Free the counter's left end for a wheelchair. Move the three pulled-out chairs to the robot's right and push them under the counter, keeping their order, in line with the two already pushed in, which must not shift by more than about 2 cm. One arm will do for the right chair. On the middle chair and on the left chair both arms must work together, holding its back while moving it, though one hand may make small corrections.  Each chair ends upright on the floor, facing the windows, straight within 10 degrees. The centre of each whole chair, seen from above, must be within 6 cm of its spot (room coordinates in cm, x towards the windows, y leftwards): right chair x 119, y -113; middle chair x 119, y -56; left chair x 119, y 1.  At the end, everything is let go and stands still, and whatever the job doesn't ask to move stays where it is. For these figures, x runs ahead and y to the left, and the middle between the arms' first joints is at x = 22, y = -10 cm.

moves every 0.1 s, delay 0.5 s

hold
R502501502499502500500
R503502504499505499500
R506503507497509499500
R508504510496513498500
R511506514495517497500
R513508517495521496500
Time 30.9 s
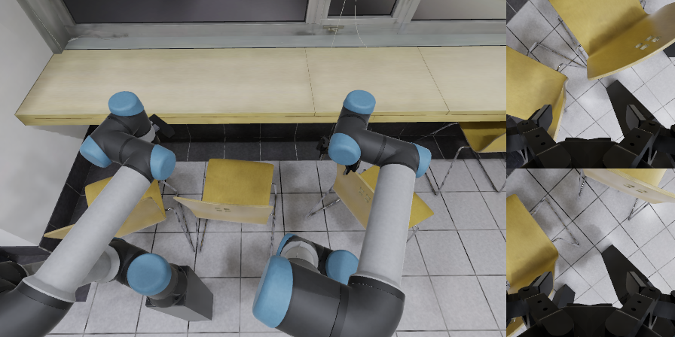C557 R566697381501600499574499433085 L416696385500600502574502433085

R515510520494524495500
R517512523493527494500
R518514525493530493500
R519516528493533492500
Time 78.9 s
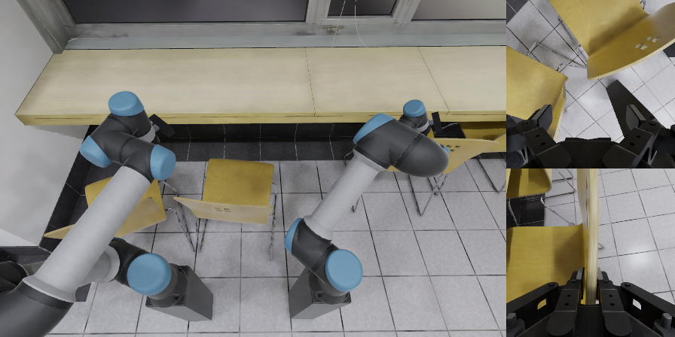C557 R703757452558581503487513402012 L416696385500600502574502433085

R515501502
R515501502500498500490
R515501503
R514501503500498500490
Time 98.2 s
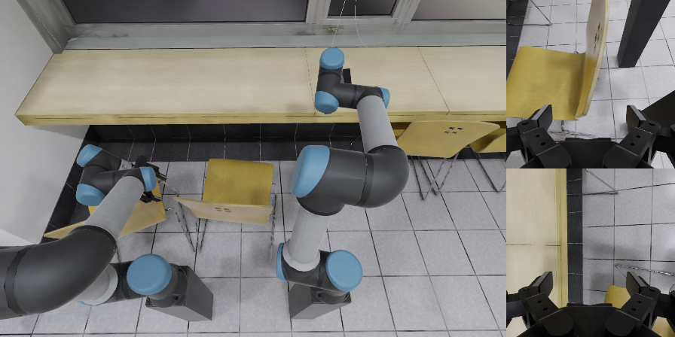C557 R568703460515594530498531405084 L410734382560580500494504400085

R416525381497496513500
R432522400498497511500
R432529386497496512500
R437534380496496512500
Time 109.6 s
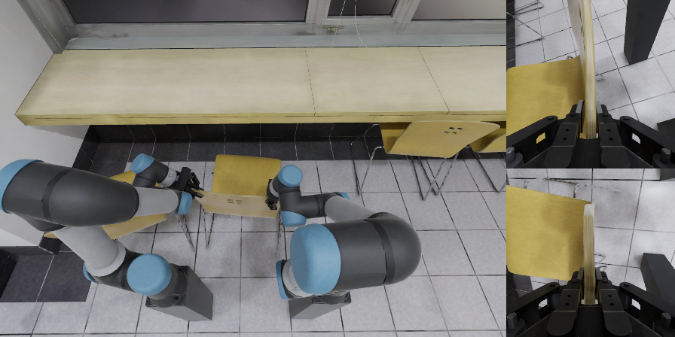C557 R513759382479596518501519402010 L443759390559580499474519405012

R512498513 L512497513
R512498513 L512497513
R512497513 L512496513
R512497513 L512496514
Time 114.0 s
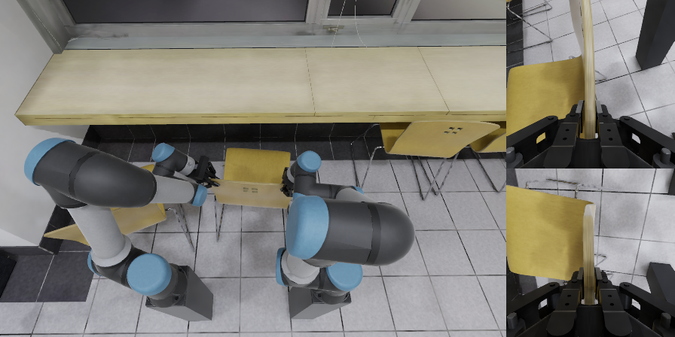C557 R529758395479596519502520402011 L459758403560580502476520405012

R502500502 L503500501
R505501504 L505500503
R506501505 L507500505
R508501507 L508500506
R509501507 L509500507
R510501508 L510500508
R510501508499499500490 L511501508
R511502509 L511501508
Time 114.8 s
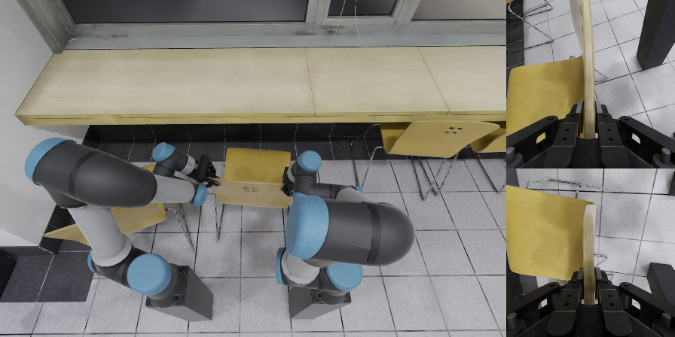C557 R530758396479596519502520402011 L460758404560580502476520405012

R511502509 L511501508
R511502509 L511501508
R510502509 L511501508
R510502509 L511501508
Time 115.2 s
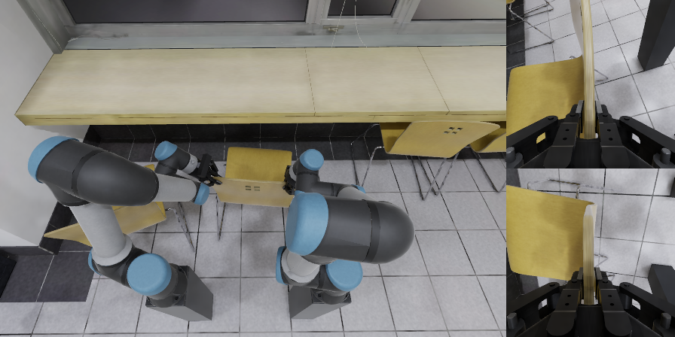C557 R532758397479596520502520402011 L462758405560580502476520405012

R510502508 L511501508
R510502508 L511501508
R510502508 L511501508
R510502509 L511501508
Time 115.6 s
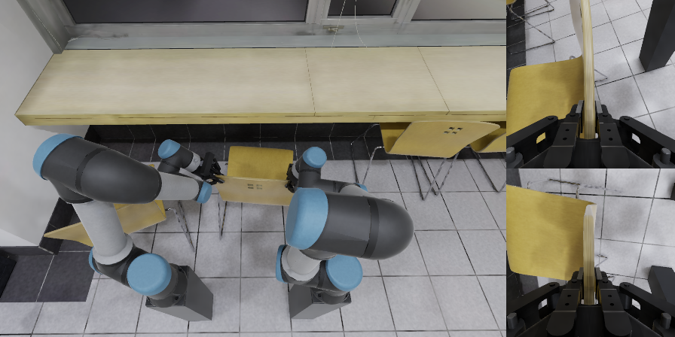C557 R535758399479596519503520402011 L464758407560580502476520405012

R510502509 L511501508500499500490
R510501509 L511501508
R511501509 L511501508
R510501509 L511501508
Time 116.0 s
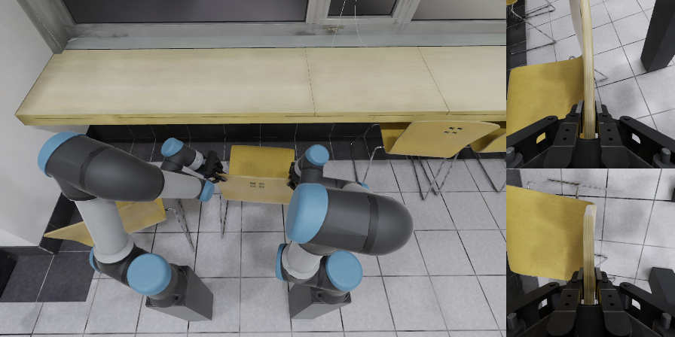C557 R537758401479596519503520402011 L467758409560580502476520405012

R510502509500499501490 L511501508
R510502509 L511501508
R510502509 L510501508
R510502509 L511501508
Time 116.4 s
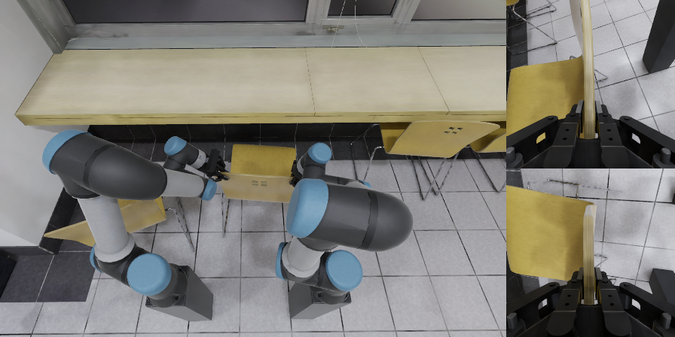C557 R540758404479596519503520402011 L470758411560580502476521405012

R510502508 L511501508
R510502508 L511501508
R510502508 L511501508
R510502508 L511501508
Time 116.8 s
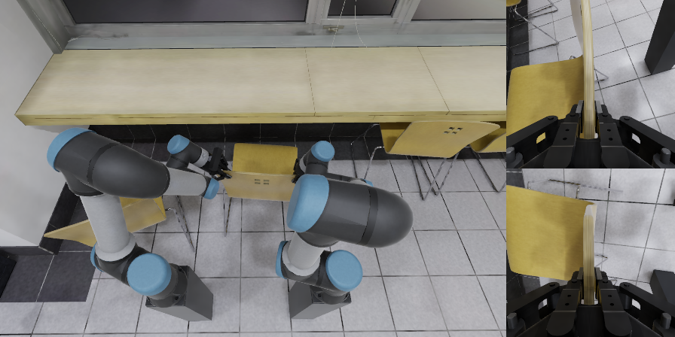C557 R542758406479596519503520402011 L472758413560580503477521405012

R510502509 L511501507
R510502509 L511501507
R510501509 L510501507
R511501509 L510501508
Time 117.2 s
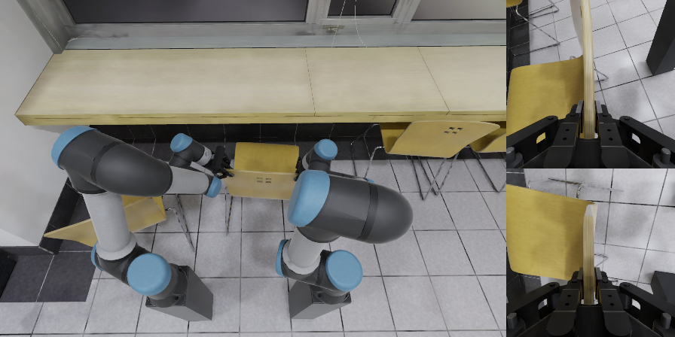C557 R545758408479596519503521402011 L475758415560580503477521405012

R511502508 L511501508
R511502509 L511501508
R511502509 L511502508
R511502509 L510502508500499500490
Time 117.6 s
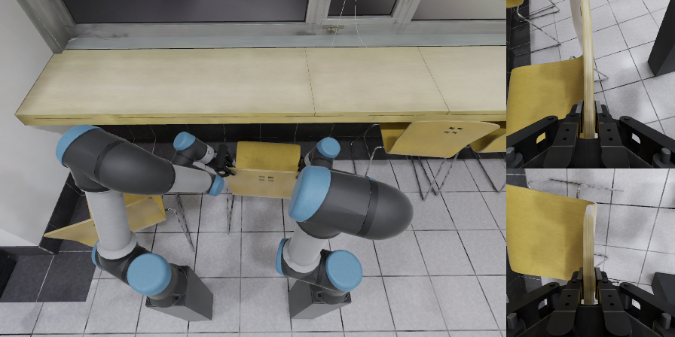C557 R548758410479596519503521402011 L477758417560580503477521405012

R510502509499499500490 L510502508
R510502509 L510501508
R510502508 L510501508
R508502506 L508501506
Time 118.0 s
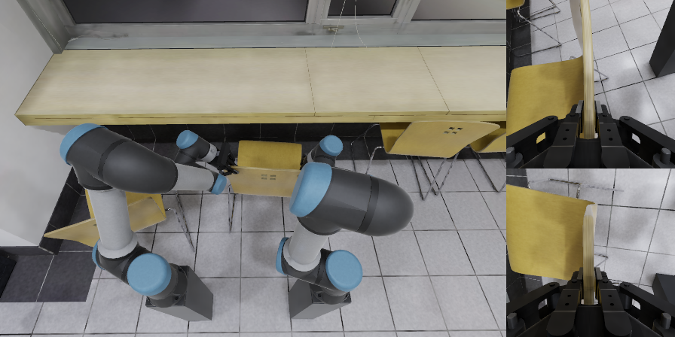C557 R550758412479596519503521402011 L480758419560580503477521405012

R508502506 L508501505
R507502506 L507501505
R507502505 L507501505
R507502505 L507501505
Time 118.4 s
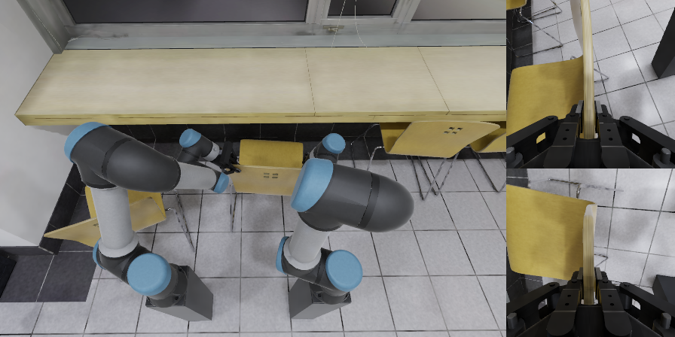C557 R553758414479596519504520402011 L483758420560580503477521405012

R507502505 L506501504
R506502504 L506502504
R505502504 L505502504
R505502504 L505502503
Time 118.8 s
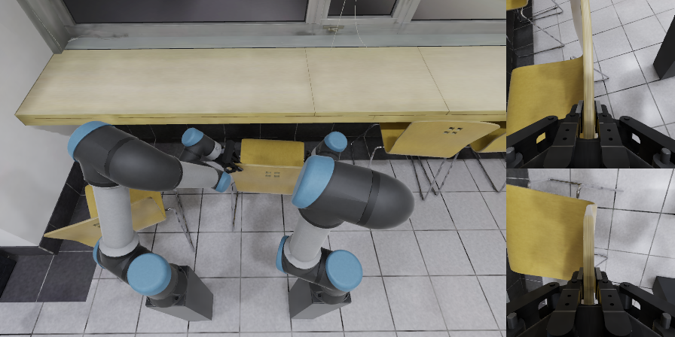C557 R555758415479596519504520402011 L484758422560580504478521405012

R505502504 L504502503
R504502503 L504501503
R504502503 L504501502
R504502503 L503502502
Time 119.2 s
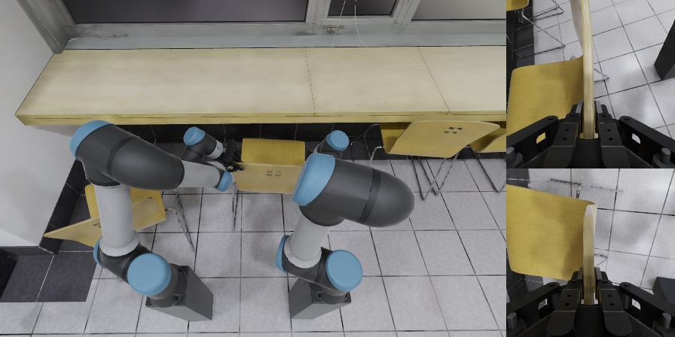C557 R556758416479596519504520402011 L486758423560580504478521405012

R503502503 L503502502
R503502502 L502502502
R503502502 L502502502
R503502502 L502502502
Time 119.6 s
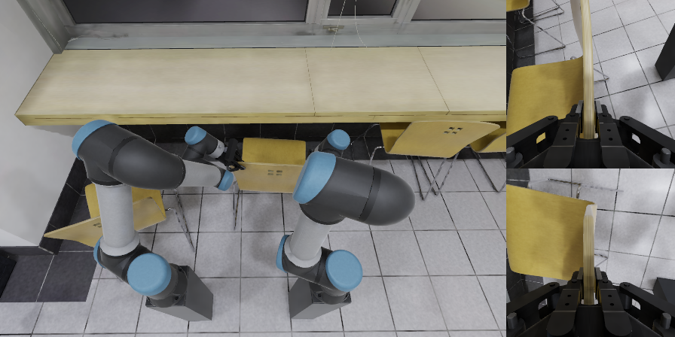C557 R557757417479596519504520402011 L487758424560580504478521405012

R503502502 L503502502
R503502502 L503502502
R503502502 L503502502
R503502502 L503502501
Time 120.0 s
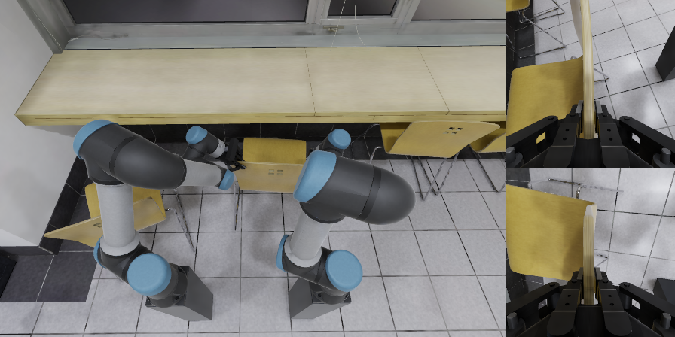C557 R558757418479596519504520402011 L488758424560580504478521405012

R503502502 L503502501
R502502502 L502502501
R501502501
R501502501
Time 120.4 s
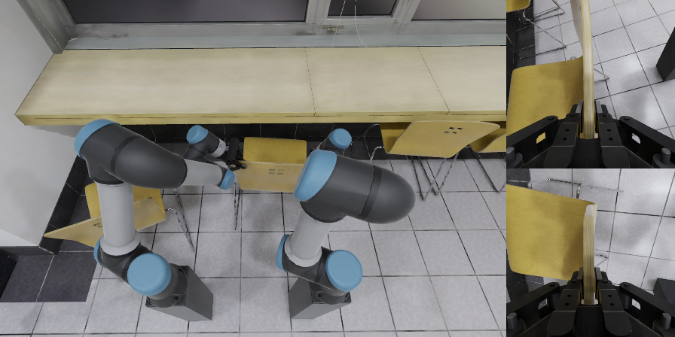C557 R559757418479596519504520402011 L489758425560580504478521405012

hold
hold
hold
hold
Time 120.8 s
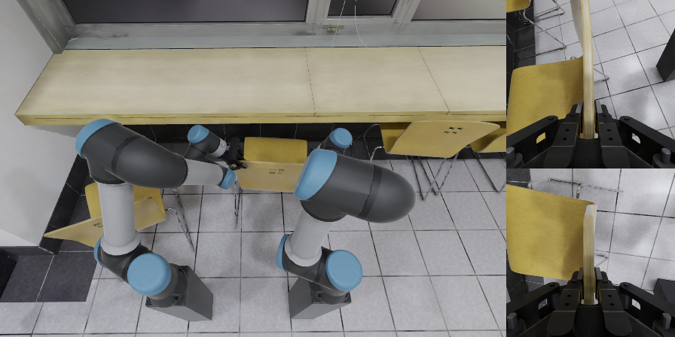C557 R559757419479596519504520402011 L489758425560580504478521405012

hold
R501501501 L501501500
R502501503 L502501501
R504501504 L504500503
R506501506 L506500505
R508501507 L508500506
R509501508 L509500507
R510501509 L510500508500499500490
R510500509500499500490 L510500509
R510500510 L510500509
R510500510 L510500509
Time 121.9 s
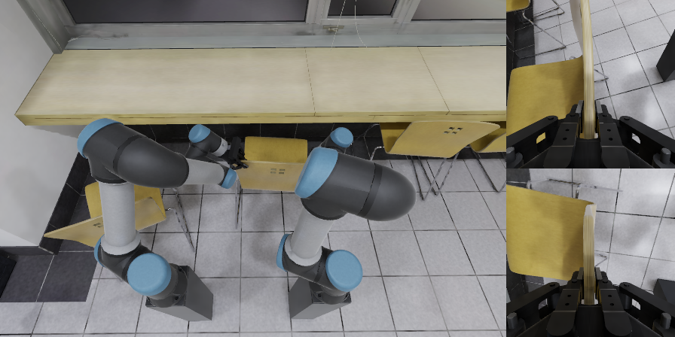C557 R561758420479596518504520402010 L491758426560580503477521405012

R511500510 L510500509
R511501509 L510500509
R511501509 L510500509
R511501509 L510500509
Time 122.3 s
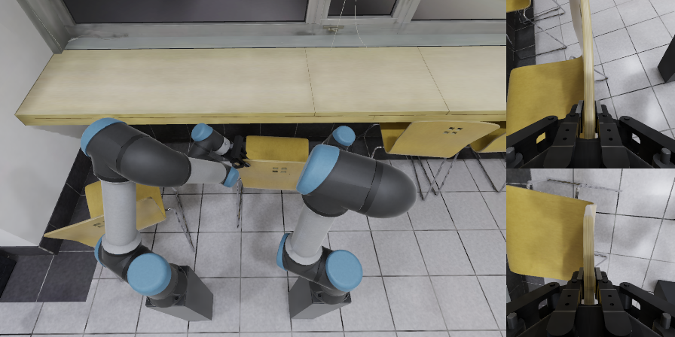C557 R563758422479596518505520402010 L493758428560580503478521405012

R511500509 L510500509
R511500509 L510500509
R511500510 L510500509
R510500510 L510500509
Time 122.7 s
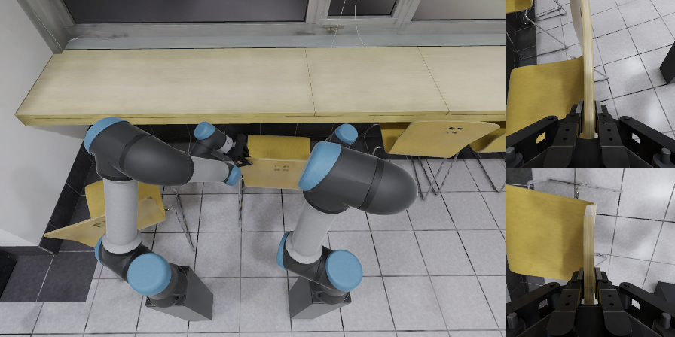C557 R566758424479596518505520402010 L496758430560580503478521405012

R510500510 L510500509
R510500510 L510500509
R511501509 L510500509500499500490
R511501509 L510500508
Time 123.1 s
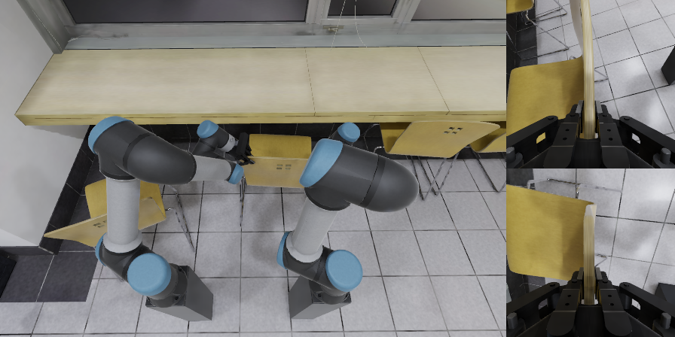C557 R569758426479596518505520402010 L498758432560580503478521405012

R511501509 L510500508
R511500509500499500490 L510500509
R511500510 L510500509
R511500510 L510500509
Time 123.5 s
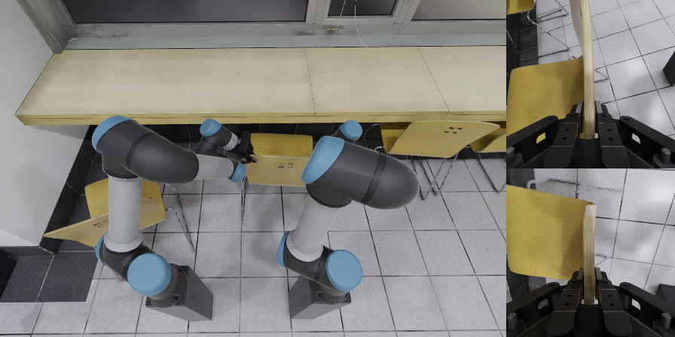C557 R571758428479596518505520402010 L501758434560580504478521405012

R510500510 L510500509
R510501510 L510500509
R510501509 L510500509
R511501509 L510500509
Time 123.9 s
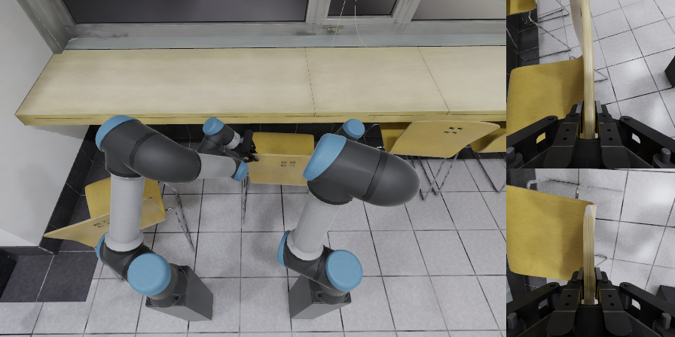C557 R574758430479596518505520402010 L503758435560580504479521405012

R511501509 L511500509
R511500509 L511500509500499500490
R511500510 L511500509
R511500510 L510500509
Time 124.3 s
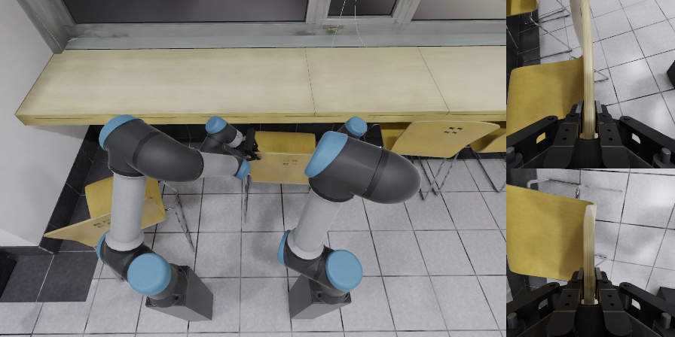C557 R576758432479596518506520402010 L506758437560580504479521404012

R510500510 L510500509
R510501510 L510500509
R510501509 L510500509
R511501509 L510500509
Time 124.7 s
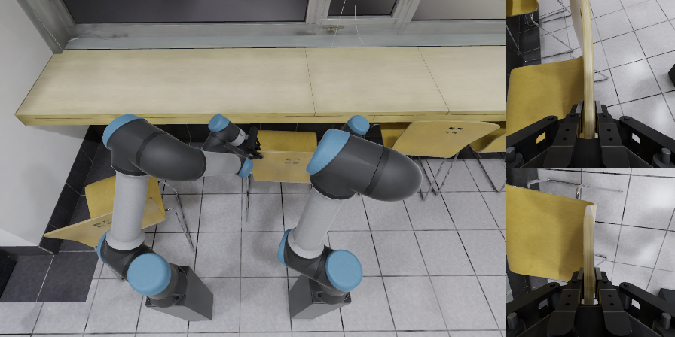C557 R579758434479596518506520402010 L509758439560580504479521404012

R511501509500499501490 L510500509
R510500509 L510500508
R508500508 L508500507
R508500507 L507500506
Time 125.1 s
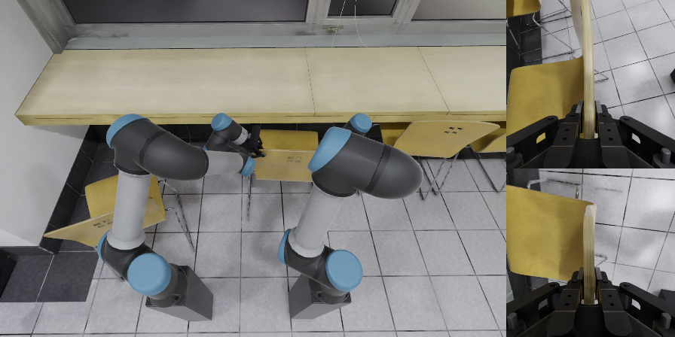C557 R582758436479596518506520402010 L511758441560580504479521404012

R507501507 L507500506
R506501506 L506500506
R506501506 L506500506
R506501506 L506500506
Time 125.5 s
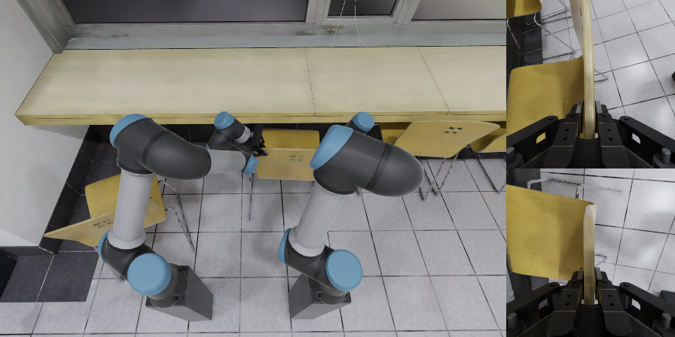C557 R584758438478596518506520402010 L514758443560580504479520404012

R506501506 L505500505
R505500505 L505500505500499500490
R505500505 L504500504
R504500504 L504500504
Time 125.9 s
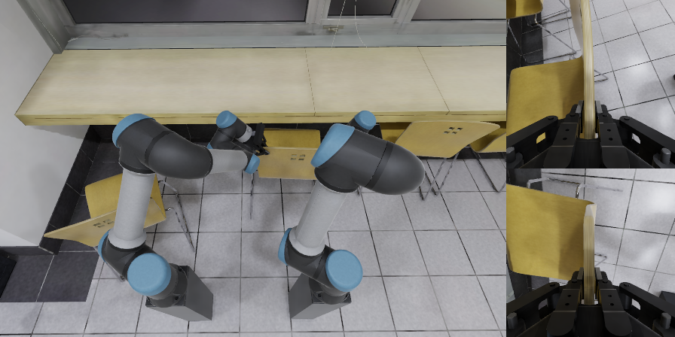C557 R586758440478596518507520402010 L516758444560580504479520404012

R504501504 L504500504
R504501504 L503500504
R503501504 L503500504
R503501503 L503500503
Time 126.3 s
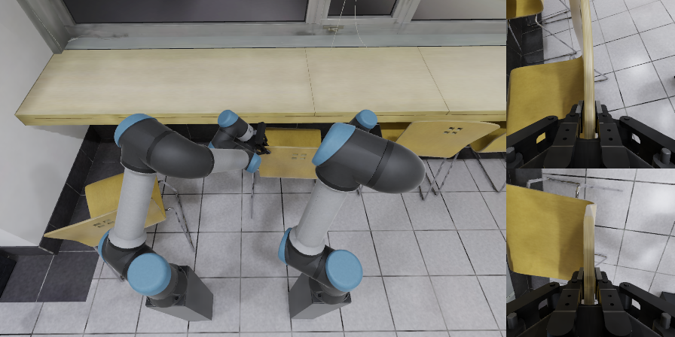C557 R587758441478596518507520402010 L517758445560580504480520404012

R502501503 L502500503
R502501502 L502500502
R502500503 L502500503
R503500503 L502500503
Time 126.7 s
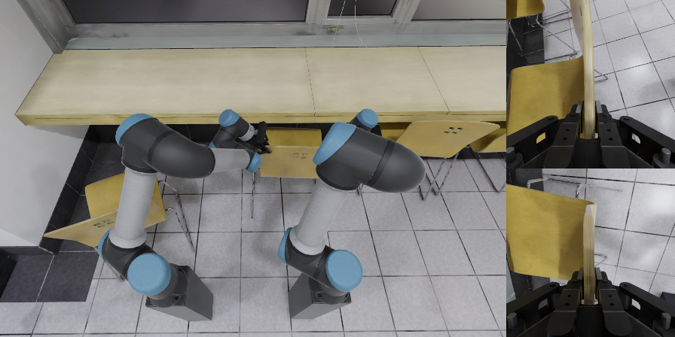C557 R588758442478596518507520402010 L518758446560580504480520404012

R503500503 L503500503
R503501503 L503500503
R503501503 L503500503
R503501503 L502500503
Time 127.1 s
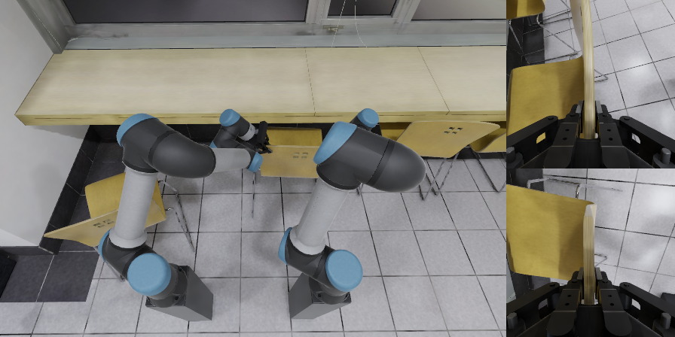C557 R589758442478596518507520402010 L519758446560580504480520404012

R502501502 L502500502
R501501502
hold
hold
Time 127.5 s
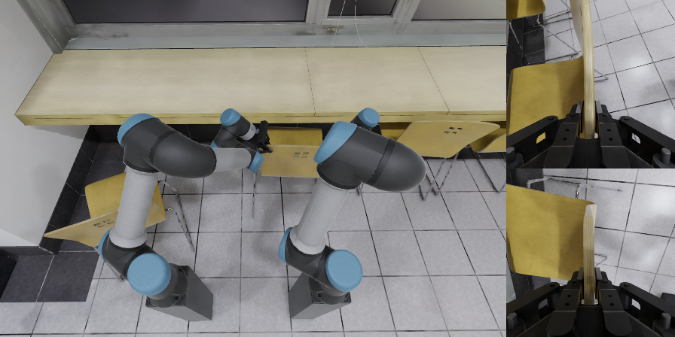C557 R590758443478596518507520402010 L519758447560580504480520404012

hold
R501500502 L501500502
R503500503 L503500503
R505500505 L505500505
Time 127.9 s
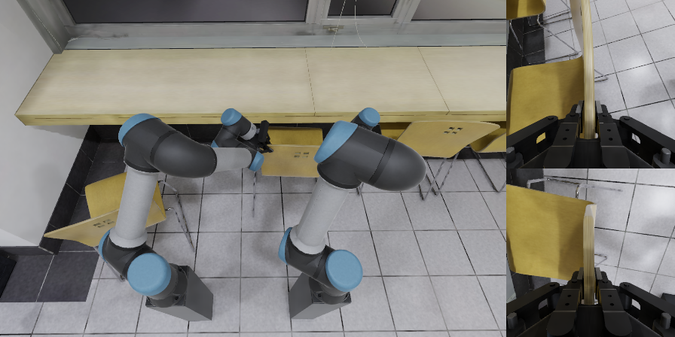C557 R591758443478596518507520402010 L520758448560580505480520404012

R507500506 L506500506
R508501507 L508500507
R509501508 L509500507
R510501509 L509500508
R510501509 L510500508500499500490
R510501509500499500490 L510500508
R511501509 L510500509
R511501510 L510500509
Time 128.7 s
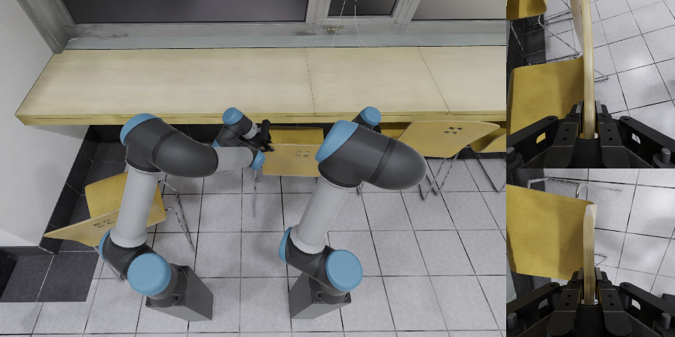C557 R592758444478596518507520402010 L522758449560580505480520404012

R511501510 L510500509
R511501509 L510500509
R511501509 L510500509
R511501509 L510500509
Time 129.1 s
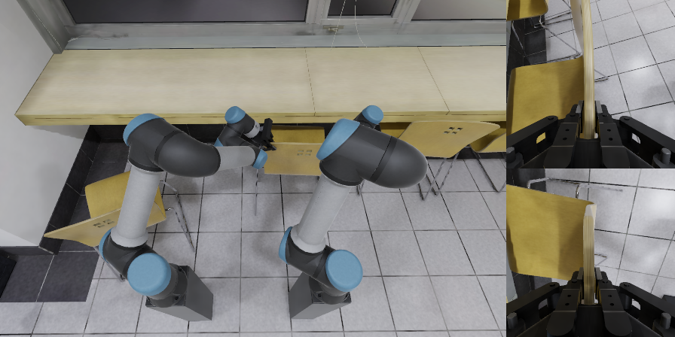C557 R595758446478596518507520402010 L524758451560580505481520404012

R511501509 L510500509
R510501509 L510500509
R510501509 L510500509
R510501509 L510500509
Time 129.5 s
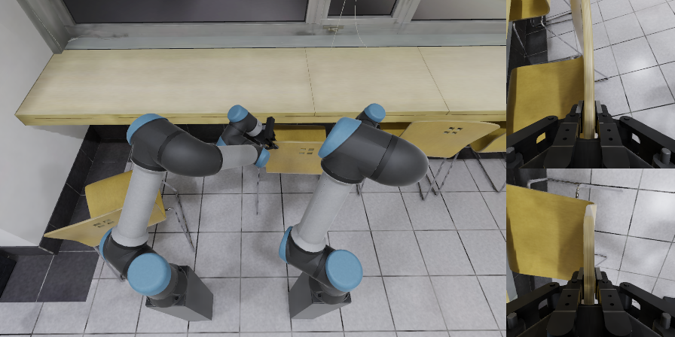C557 R597758449478596518508520402010 L527758453560580505481520404012

R511501509 L510500509
R511501509 L510500508
R511501510 L510500508500499500490
R511501510 L510500508
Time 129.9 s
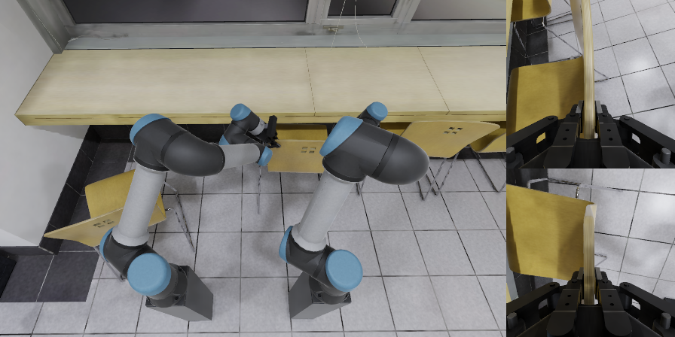C557 R600758451478596518508520402010 L530758455560580505481520404012

R511501510 L510499509
R511501509 L510499509
R510501509500499500490 L510499509
R510501509 L510500509
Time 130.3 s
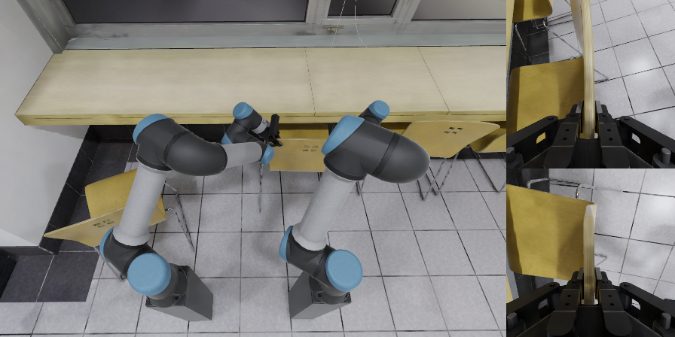C557 R603758453478596518508520402010 L532758456560580505481520404012

R511501509 L510500509
R511501509 L510500509
R511501509 L510499509
R511501509 L510499509
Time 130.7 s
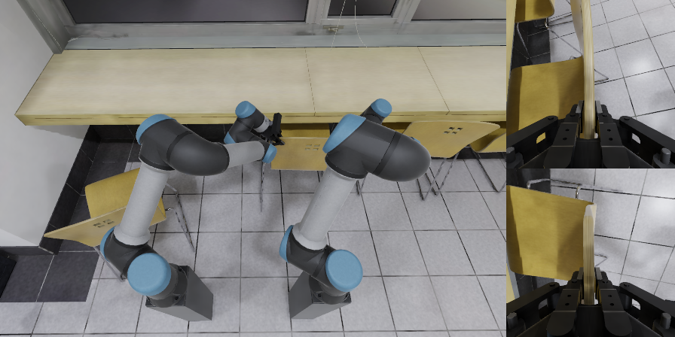C557 R605758455478596518508520402011 L535758458560580505482520404012

R511501510 L510499509
R511501510 L510499509
R511501510 L510499509
R511501509 L510499509
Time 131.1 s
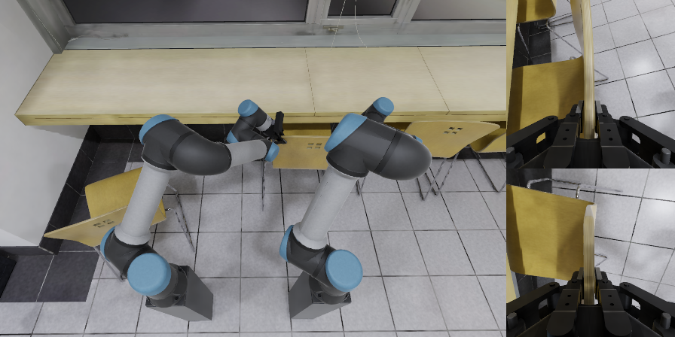C557 R608758457478596518508520402010 L537758460560580505482520404012

R511501509 L510499509501499500490
R511501509 L510499509
R511501509 L510499509
R511501509 L511499509
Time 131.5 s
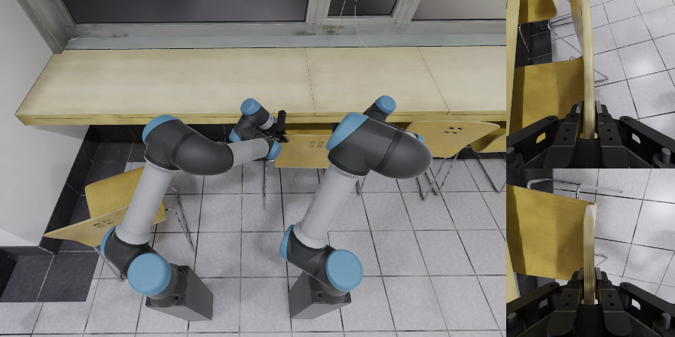C557 R610758459478596518509520402010 L540758462560580505482520404012

R511501509 L510499509
R509501507 L508499507
R508501507 L507499507
R508501506 L507499506
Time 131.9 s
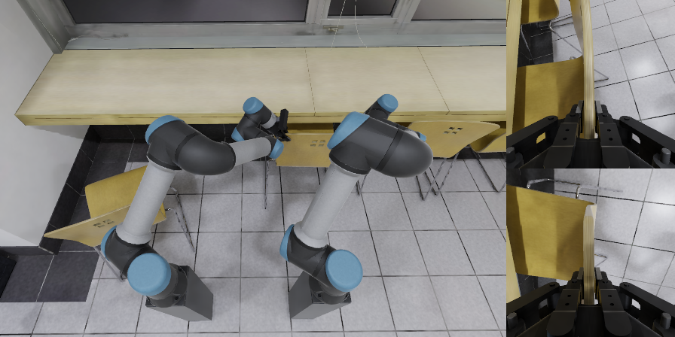C557 R613758461478596518509520402010 L543758464560580506482521404012

R507501506 L506499506
R507501506500499500490 L506500506
R507501506 L506499506
R506501505 L506500505
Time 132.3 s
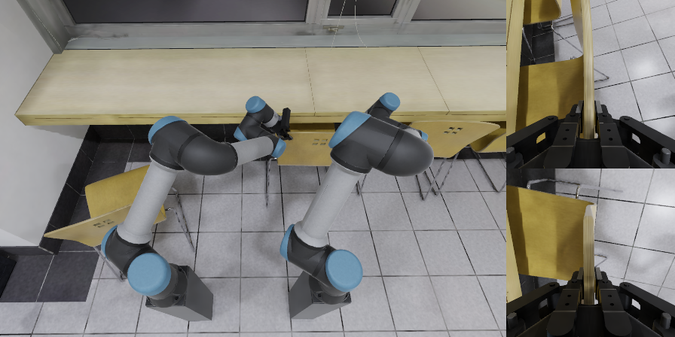C557 R615758463478596518509520402010 L545758466560580506482521404012

R506501505 L505499505
R505501504 L505500504
R505501504 L504500504
R505501504 L504500504
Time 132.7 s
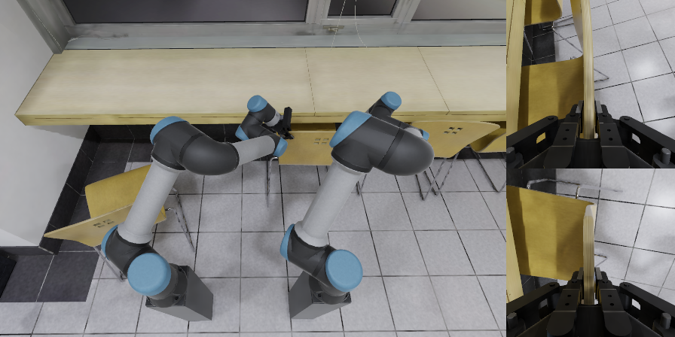C557 R617758464478596517509520402010 L547758467560580506482521404012

R504501504 L503500504
R504501503 L503499503
R504501503 L503499503
R503501502 L502500502
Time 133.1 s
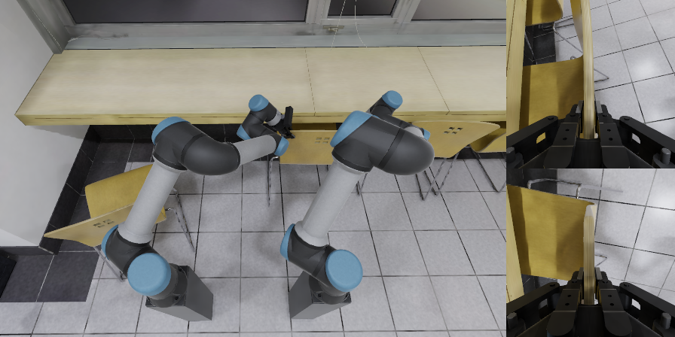C557 R618758465478596517509520402010 L548758468560580507483521404012

R503501502 L502500503
R503501502 L502500503
R503501503 L502500503
R503501503 L502499503
